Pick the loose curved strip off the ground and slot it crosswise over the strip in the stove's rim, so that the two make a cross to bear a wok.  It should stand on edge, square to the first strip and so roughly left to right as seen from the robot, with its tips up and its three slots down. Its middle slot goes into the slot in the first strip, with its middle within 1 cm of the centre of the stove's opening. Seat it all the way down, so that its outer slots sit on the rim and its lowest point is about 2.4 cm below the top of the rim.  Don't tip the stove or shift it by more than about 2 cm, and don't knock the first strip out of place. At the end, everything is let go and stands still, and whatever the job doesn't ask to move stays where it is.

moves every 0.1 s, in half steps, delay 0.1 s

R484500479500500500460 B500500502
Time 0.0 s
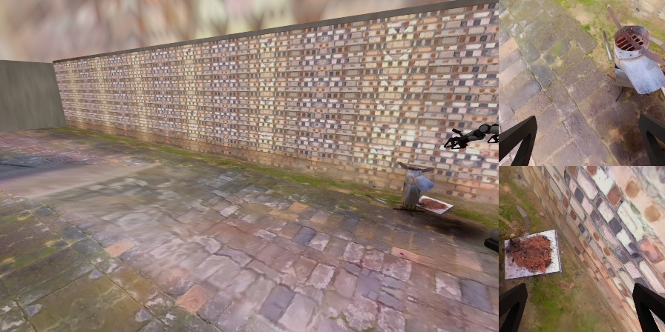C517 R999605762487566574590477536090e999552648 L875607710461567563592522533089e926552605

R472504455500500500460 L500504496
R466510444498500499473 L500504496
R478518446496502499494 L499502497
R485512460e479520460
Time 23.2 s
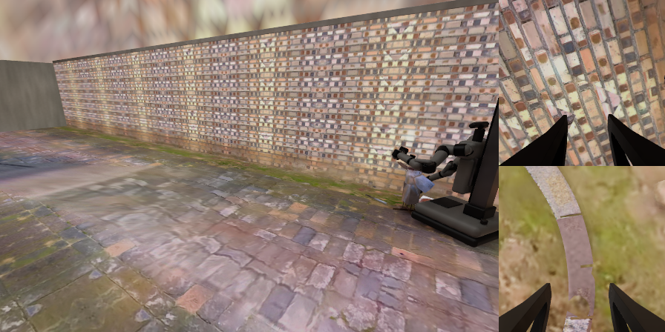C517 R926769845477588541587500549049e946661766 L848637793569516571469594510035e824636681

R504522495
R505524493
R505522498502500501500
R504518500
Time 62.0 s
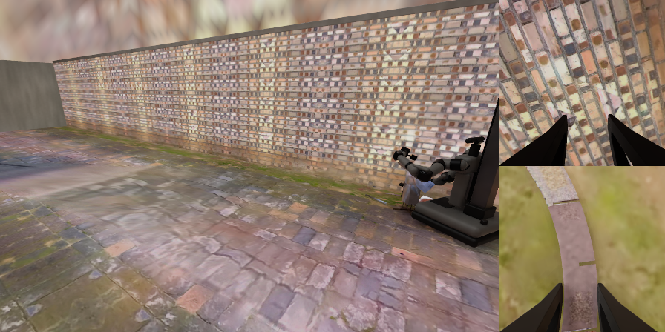C517 R909776860476584548582491556029e938687766 L851637793569515571469594510035e820651681

R500498500
R500494500
R498490499
R497484503
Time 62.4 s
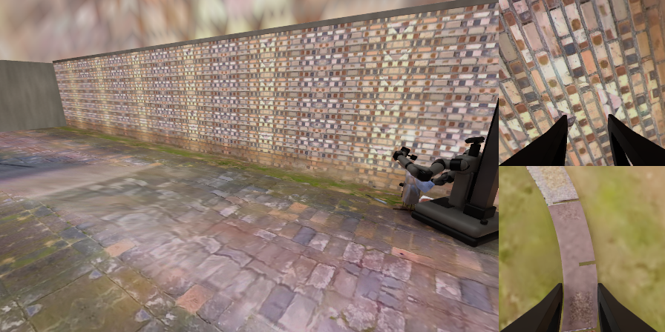C517 R909776859477585547582491557029e938688765 L851637793569515571469594510035e820651681

R493476506
R493470508
R492466510
R492466510
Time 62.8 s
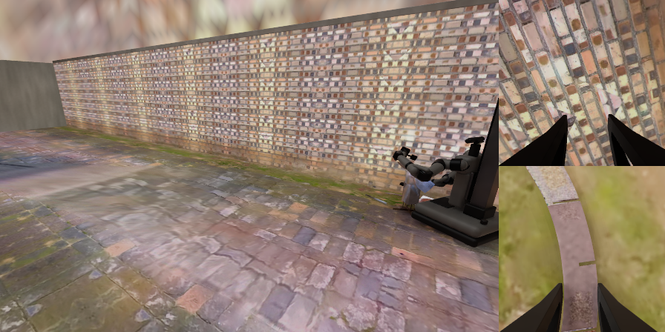C517 R910773858477586546582492556029e938691761 L851637793569515571469594510035e820651681

R491478507
R493486508
R493490508
R492488510
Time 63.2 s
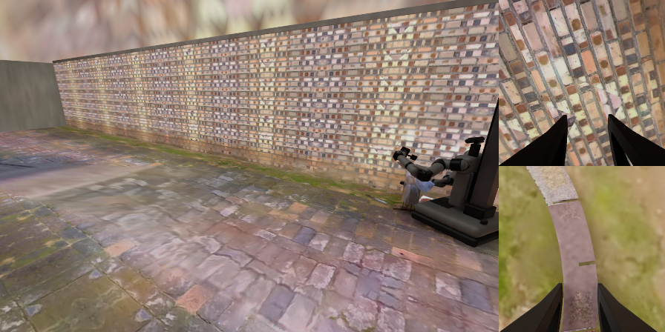C517 R910771858477586546582492556029e938692759 L851637793569515571469594510035e820651681

R492488510
R492488510
R493492508
R496496505
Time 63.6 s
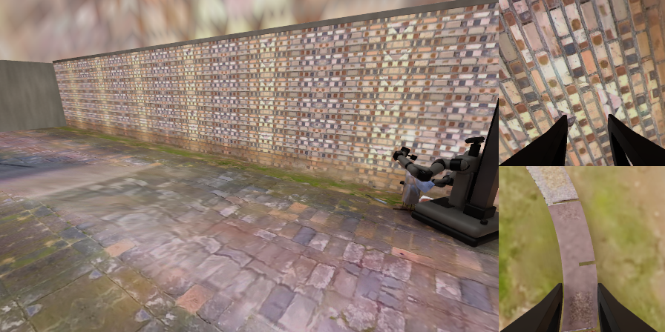C517 R910770858477585547582491556029e938693759 L851637793569515571469594510035e820651681

R497498503
R497498503
R497498503
hold
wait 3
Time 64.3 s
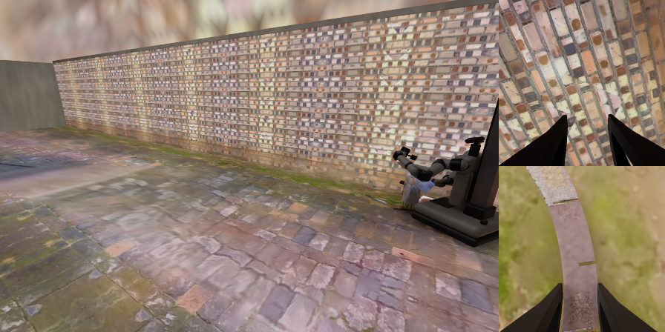C517 R909770859477585547582491556029e938693759 L851637793569515571469594510035e820651681

hold
R501490498 L502504501
R501478498 L504504501500498500500
R501458492501490503490 L506504502
R507450481502482505490 L508504501
R514444475502476505490 L506506502501496498500
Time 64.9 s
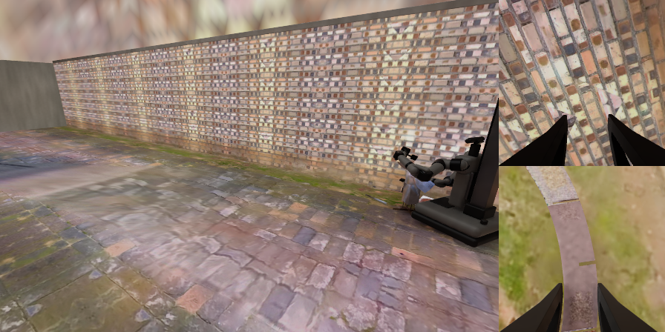C517 R907761859471583547579492561029e940695756 L852637793568516571468594510035e821651681

R522450470501476503490 L504506501
R518472477500484500490 L502504501
R516466480502484501490 L502504501
R509450478501478503490 L504502501
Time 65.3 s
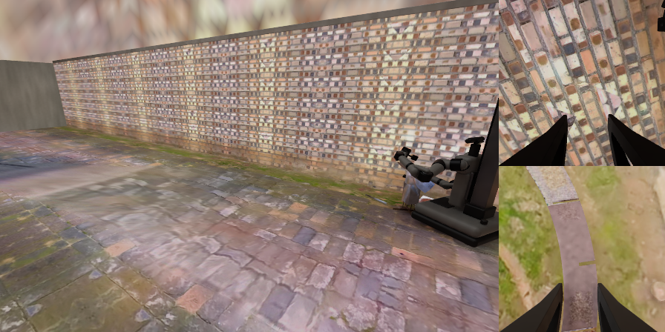C517 R908750855462582544569494572029e950700751 L853638793567516572468594509035e821652680

R508458484503482503490 L504504501
R513458488501484503490 L504504501
R509450478500480504490 L504506501500496500500
R506454483503484503490 L504506501
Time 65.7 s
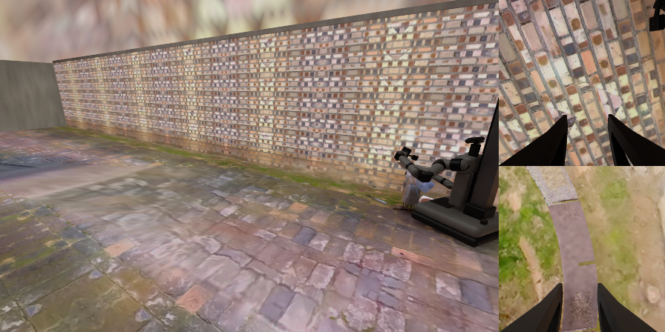C517 R909740851454580539558494581029e958702751 L854638793567516572468594510035e821653680

R508454486501488503490 L504504501
R503450480499484504490 L504504501
R505446487501486503490 L504504501
R505442491503488503490 L504504501499498497500
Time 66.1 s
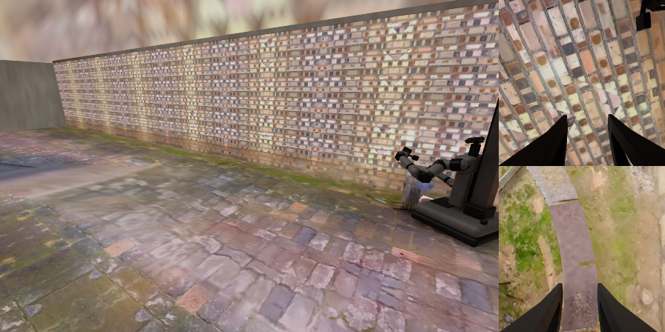C517 R909729848448578534549495587029e966701751 L855638793566516573467594509035e821654680

R506440485501486503490 L504506501
R505444487501488503490 L504506501
R505440491501490503490 L502504501501496498500
R505438487500488504490 L504504501
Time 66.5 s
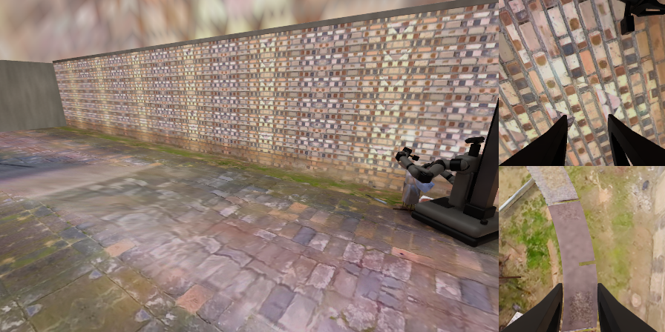C517 R909717845443576531541494591029e971699754 L856639793566516573468594509035e821654680

R508442490501488503490 L504504500
R509440493504490501490 L502504501
R507436488501488503490 L504504501
R506440490501490503490 L504504501
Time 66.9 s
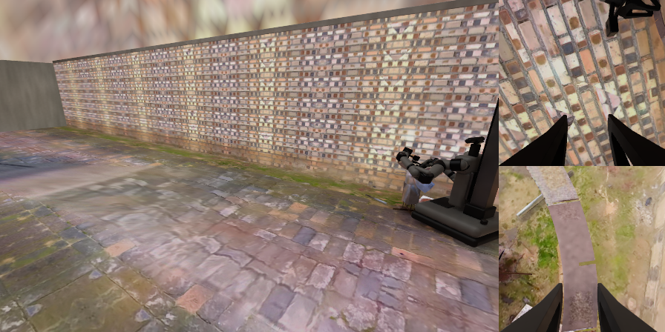C517 R910705843439575526533494594029e976695758 L856639793565516574468594509035e822655679

R507440492501490503490e540468530 L504506501500498500500
R505438487500488504490e545462532 L503506503
R509440493504490501490 L504506501
R510436495506492500490 L502504501501496498500
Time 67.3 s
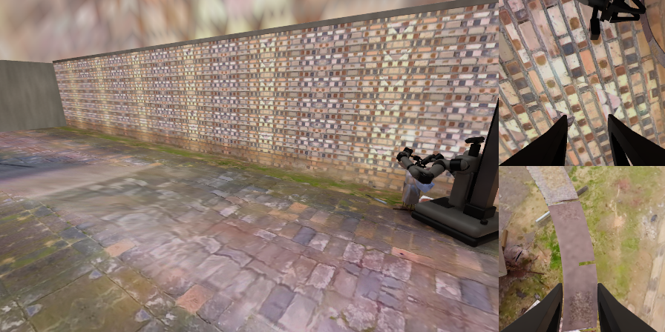C517 R910692840435573521524495597029e983690763 L857639794565515574468594509035e822655679

R504436484501488503490 L504506501
R504442489501490503490e533460526 L502506501
R500440489501488503490e534454528 L502506501
R501438487503486503490 L503506503498496499500
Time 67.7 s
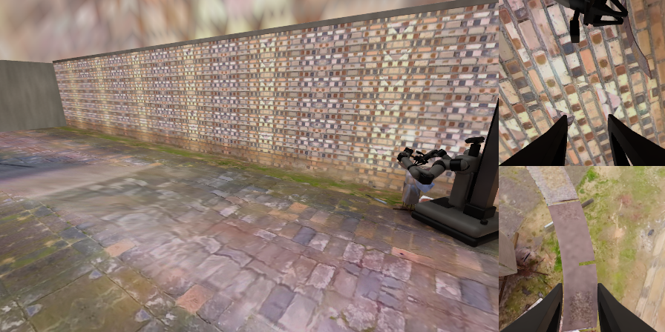C517 R910680837432571516516494599029e987683768 L858639794565515575468595508035e822657679

R499446491503488503490 L503506503
R489450485503484503490e517462522 L504504501
R483446478500480504490e520454525 L504504501
R492454493506488502490 L504504500
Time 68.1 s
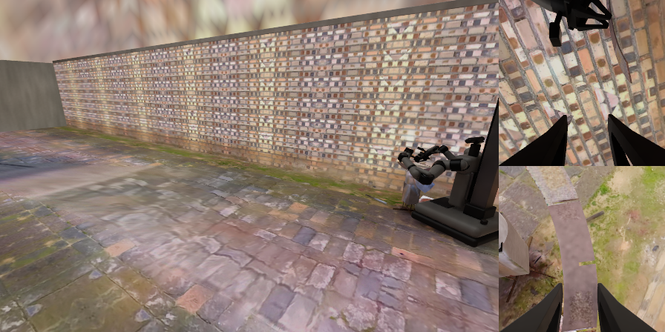C517 R907670833428569507504494600029e990677772 L859640794564516576468594507035e823657678

R489456496506488502490 L502504501
R482464486501484503490 L502504501e500496494
R480460484500482504490e510462519 L502504501500496500500e500496494
R487476491500490504490e517466511 L504502500
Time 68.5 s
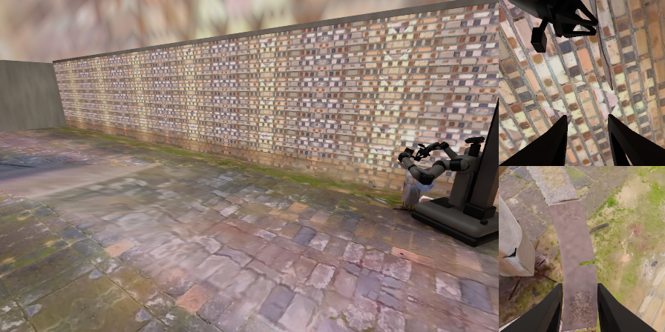C517 R904661831426567501494491599029e991671776 L859640794563516576467594507035e823657678

R492484499504494501490 L504502500
R492490499502494501490 L502502501
R488486491501492503490 L504502501
R488486491499492502490e512474507 L504502501
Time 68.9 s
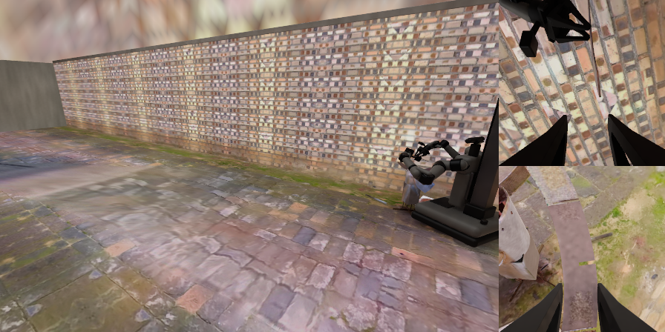C517 R902657829425566498488489599029e992666778 L859640794562517577467594506035e823656677

R490490494499492502490e514470508
R496490500
R497490503502498501490 L502502501
R493490497501496503490 L503504499
